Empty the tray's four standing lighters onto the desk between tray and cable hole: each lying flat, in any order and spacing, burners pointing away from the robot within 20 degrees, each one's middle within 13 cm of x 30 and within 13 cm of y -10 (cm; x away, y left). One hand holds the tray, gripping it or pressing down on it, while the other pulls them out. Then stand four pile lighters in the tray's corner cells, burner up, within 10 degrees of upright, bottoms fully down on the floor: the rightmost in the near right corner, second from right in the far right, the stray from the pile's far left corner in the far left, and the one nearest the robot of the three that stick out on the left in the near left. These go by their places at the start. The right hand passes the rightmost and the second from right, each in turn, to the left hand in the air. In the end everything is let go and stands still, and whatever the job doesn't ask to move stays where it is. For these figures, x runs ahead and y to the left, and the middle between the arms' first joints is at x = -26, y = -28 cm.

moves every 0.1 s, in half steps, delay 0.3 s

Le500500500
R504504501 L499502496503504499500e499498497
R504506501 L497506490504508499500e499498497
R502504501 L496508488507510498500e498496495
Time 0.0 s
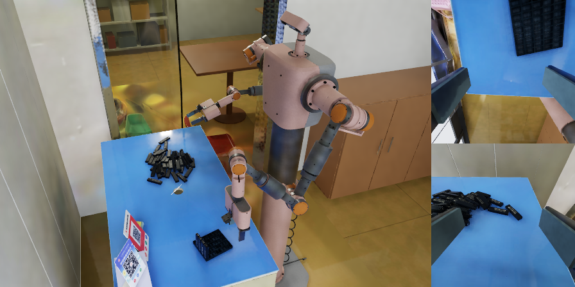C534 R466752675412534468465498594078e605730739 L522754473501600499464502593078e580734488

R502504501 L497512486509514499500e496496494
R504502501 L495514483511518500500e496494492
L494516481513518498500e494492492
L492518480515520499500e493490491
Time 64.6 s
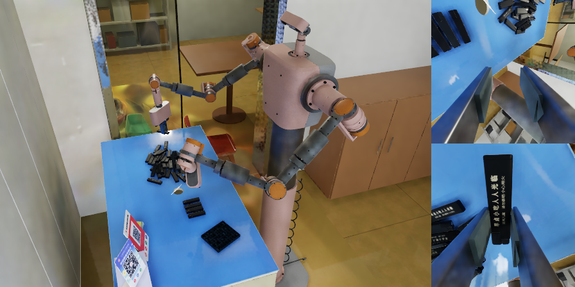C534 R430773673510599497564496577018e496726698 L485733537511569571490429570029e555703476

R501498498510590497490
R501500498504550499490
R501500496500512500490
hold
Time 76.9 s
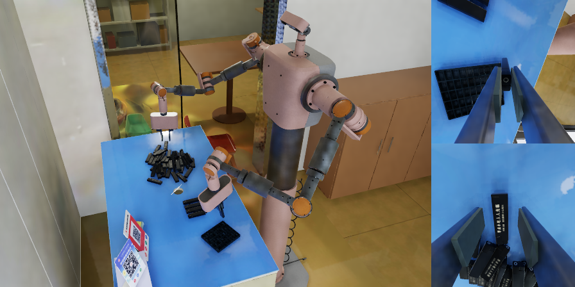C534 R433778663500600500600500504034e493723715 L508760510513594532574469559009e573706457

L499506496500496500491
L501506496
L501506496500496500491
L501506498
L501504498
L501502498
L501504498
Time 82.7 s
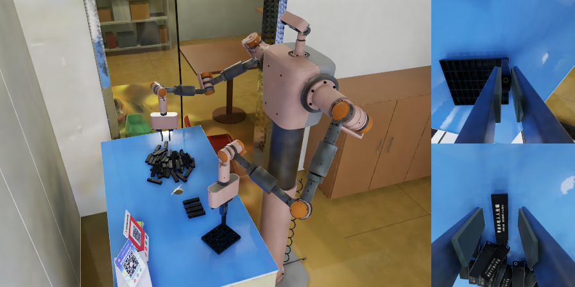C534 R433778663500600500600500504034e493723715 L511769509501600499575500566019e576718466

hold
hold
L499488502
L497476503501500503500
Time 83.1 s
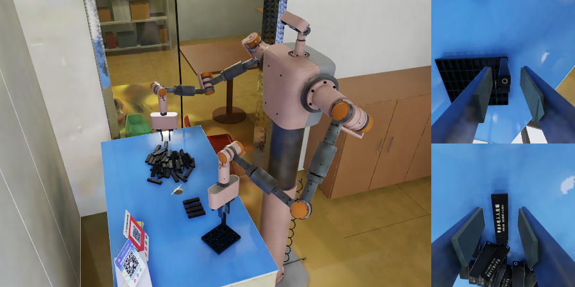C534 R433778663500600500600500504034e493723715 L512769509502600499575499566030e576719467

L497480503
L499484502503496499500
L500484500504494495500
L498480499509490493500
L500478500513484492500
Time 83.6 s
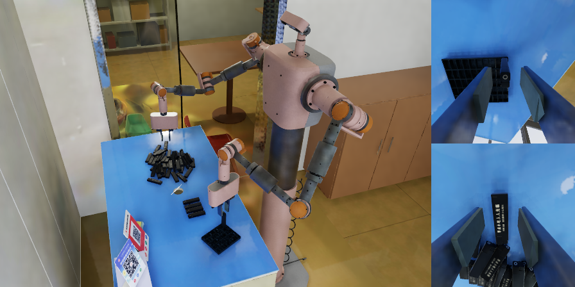C534 R433778663500600500600500504034e493723715 L512766509501600500574499567030e575718467

L499478502513482492500
L499478502514484490500
L499486502508490494500
L498496499
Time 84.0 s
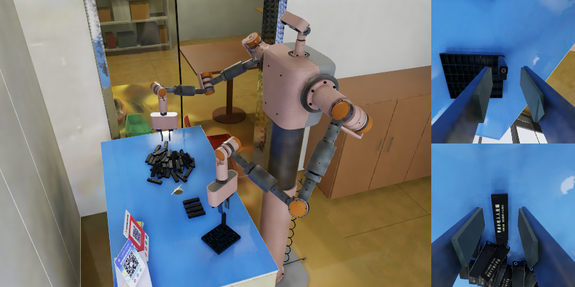C534 R433778663500600500600500504034e493723715 L512761509506599508567490574030e574717467

hold
hold
L490494505504494499500e494498506
L466480518515476495500e475496521
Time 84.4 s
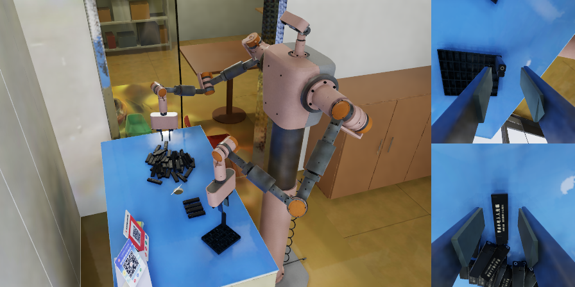C534 R433778663500600500600500504034e493723715 L511760509508599512563486577030e572717469

L435460538527454489500e455492541
L415440559540440483500e439486559
L408422578551438476500e433480569
L414412592558442470500e431474575
L428410595556452467500e438472571
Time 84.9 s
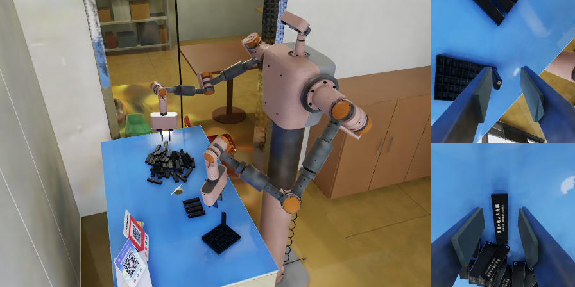C534 R433778663500600500600500504034e493723715 L501753516509594531536467587030e566716475

L447422583547466470500e451474559
L470448555531482479500e469482540
L487476523513494492500e487492519
L498494506
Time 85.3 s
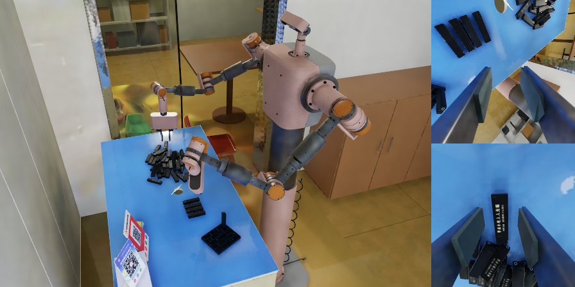C534 R433778663500600500600500504034e493723715 L486736534511573567494433574030e555712487

hold
hold
hold
R499506497500498500500
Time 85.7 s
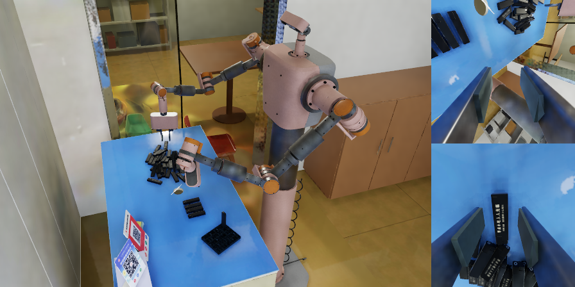C534 R433778663500600500600500504034e493723715 L484733537511569572490429570030e552710491

R499512496
R499512496500498500500
R499510496
R499510497
R500512500
R500512500
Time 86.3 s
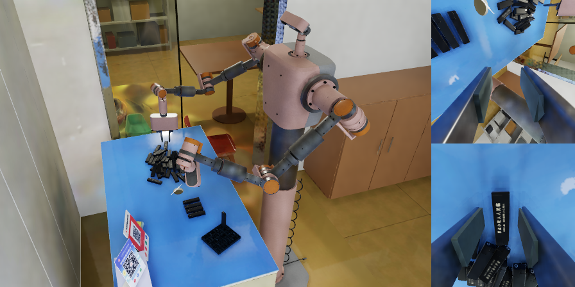C534 R433780662500600499600501505034e493723714 L484733537511569572490429570030e552710491

R500506500
hold
hold
hold
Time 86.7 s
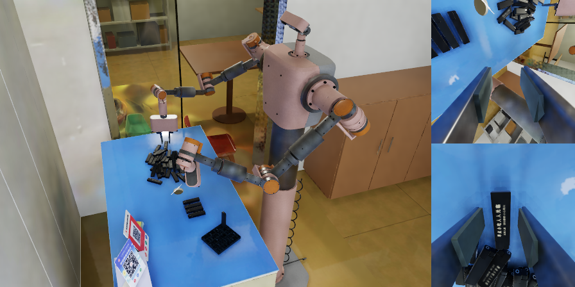C534 R432782661500600499600500505034e494724714 L484733537511569572490429570030e552710491

R501504503
R500506506
R499512504
R500516500
R502516501
R500512500
R500506500500500500466
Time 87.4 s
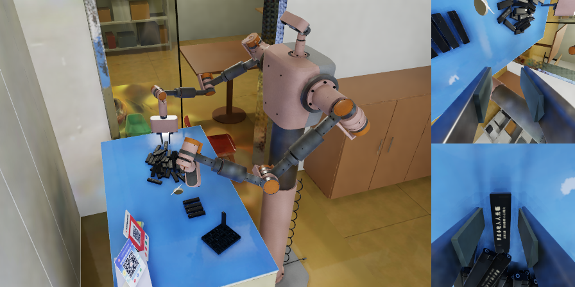C534 R432784662500600499600500505034e494724714 L484733537511569572490429570030e552710491

R500502500500500500466
R500500500500500500483
R500500500500500500484
R500500500500500500484
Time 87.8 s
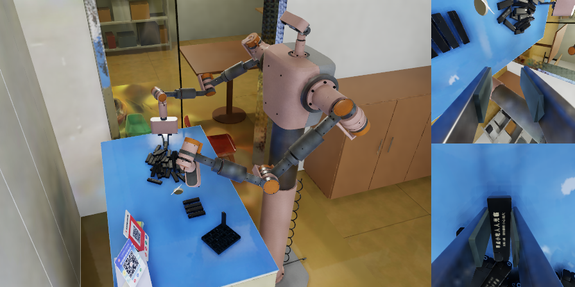C534 R432785662500600499600500505018e494724714 L484733537511569572490429570030e552710491

R498478499
R494456498497500501490
R496454499482502498490
R501462498468506495490
R499462502464508493490
R501462503463508491490
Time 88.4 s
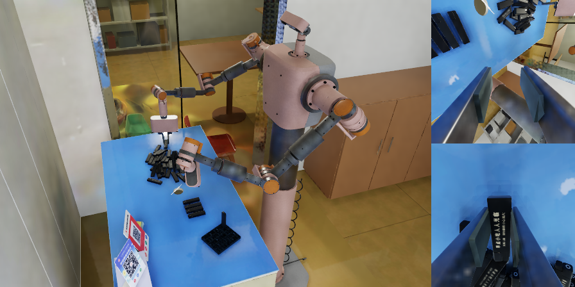C534 R432779661500600494600500506018e495724716 L484733537511569572490429570030e552710491

R499476502479504494490
R499492504494502498490
hold
hold
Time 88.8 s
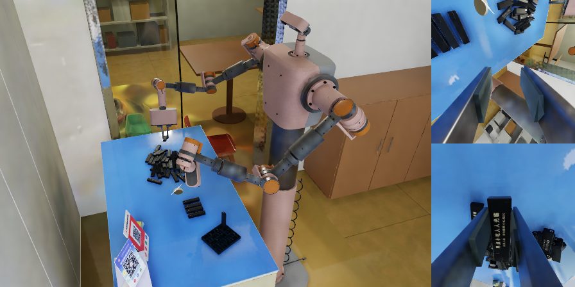C534 R432773662504596472600496501018e496724721 L484733537511569572490429570030e552710491

hold
R500500483497500501490e499502496
R504498436494502504490e497504478
R512492372488504504490e493506455
R526484314481504506490e488506432
R548470271476504506490e490506416
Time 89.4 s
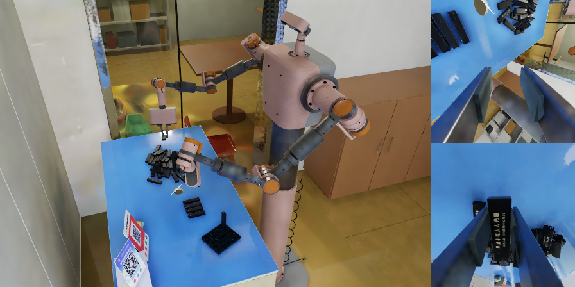C534 R433773657503596471600497500018e496725719 L484733537511569572490429570030e552710491

R577456243471502504490e490502403
R607444232468500499490e492498397
R634434240468498495490e495494394
R652426261467496492490e500490400
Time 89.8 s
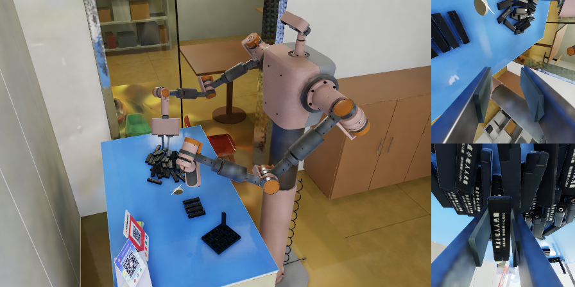C534 R441768613498589455600499494018e495725705 L484733537511569572490429570030e552710491

R660428298470494489490e504488412
R649436341477494487490e506488425
R622450385483494489490e506490443
R577470434489496494490e504494465
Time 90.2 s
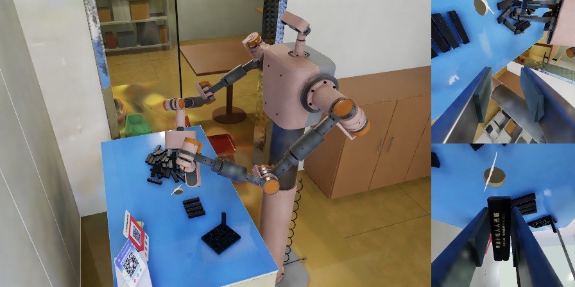C534 R470754565503577436599491495018e494724686 L484733537511569572490429570030e552710491

R532490475e502498488
R506498494
hold
hold
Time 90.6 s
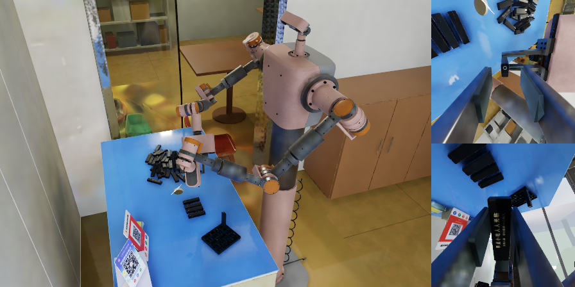C534 R488746549510570430599485499018e495723677 L484733537511569572490429570030e552710491

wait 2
L504510506
L509520512
Re528520487 L509520512
Re538526482 L505516515e508506488
L502518518e507504486
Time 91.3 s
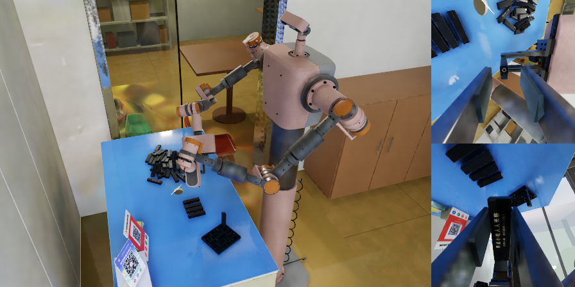C534 R487746549509570430599485499018e496723676 L485734538511569572490429570030e553711491

L504520518
Re536522483 L507520517
Re544526478 L505520521
L503520520
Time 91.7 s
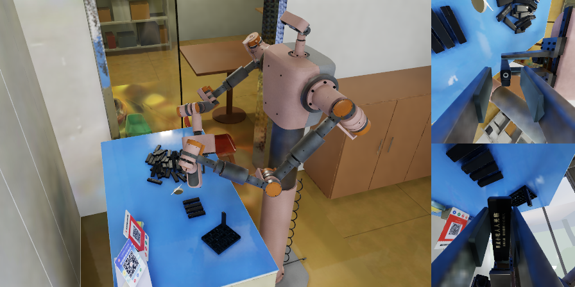C534 R487746548509570430599486499018e500726674 L486738542511569572490429570030e555713490

L502512513500500500470e503500492
L501504504500500500470e500496487
L501502498498502499489
L501500498498500499490
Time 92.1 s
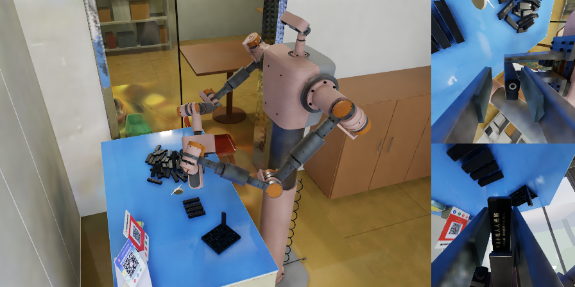C534 R487746548509570430599486498018e503727672 L486741546511569572490429569011e556715491

L501500498500500500490
L500502500500500500490
R499500502500500500520 L500500500
R499500502500500500520
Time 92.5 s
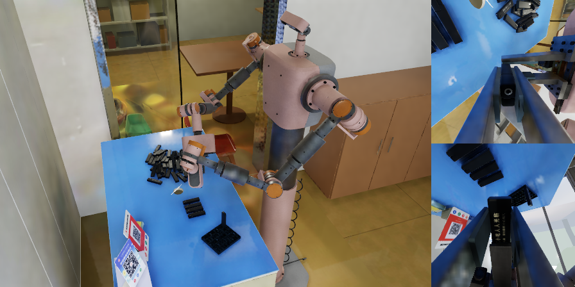C534 R487746548509570429599486498018e504728672 L486741546511569572491429570010e556715490

R500500500500500500511
hold
hold
hold
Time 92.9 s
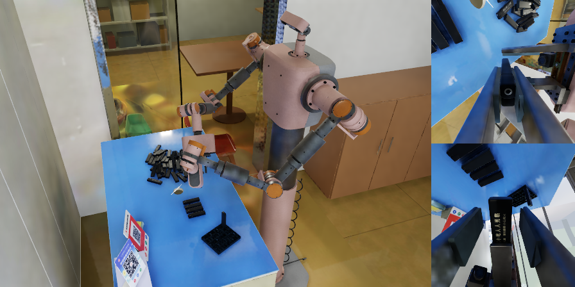C534 R487746548509570429599486499037e504728672 L486741545512569571491429570010e556714490

R499492508 L500488500
R496486516 L500476500
R495486515e520512492 L498478499
R496486516e526514488 L498488499
R502484518 Le502492482
R502480513504494501500 Le503492480
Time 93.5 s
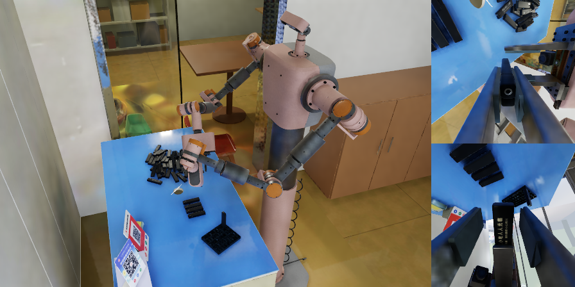C534 R486744551509571430599487499037e504728672 L486738545512569571490429570010e555714489

R502474507506490506500
R496474505507490509500e492484474
R499478504506490508500e499486474
R501478503504492506500
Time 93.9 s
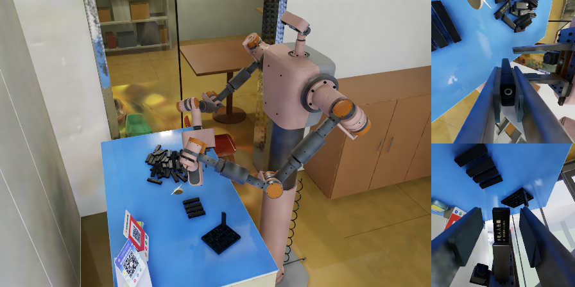C534 R486741554510573432599487501037e505729671 L486738545512569571490429570010e555713488

R499480504504492506500
R499482502504492506500 Le503494486
R499486502504492506500 Le502494484
R499486502504494506500e499492485
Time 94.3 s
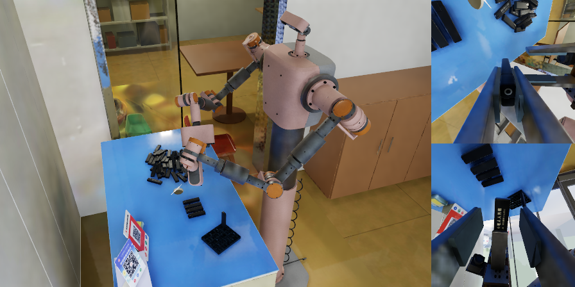C534 R486737555510576436599493507037e503725667 L486738545512569571490429570010e555712487

R499488504503496503500e504494484
R500490500502496501500
R499492502501496503500
R499490502501496503500
